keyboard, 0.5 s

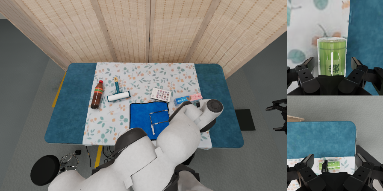R 601 552 108, 0 100 0, -4 0 -100, 85. L 411 828 166, 27 96 1, 96 -27 2, 75. Camera 863, -2 92 39, 100 2 0

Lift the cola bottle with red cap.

L> a11 r25 w1 x1
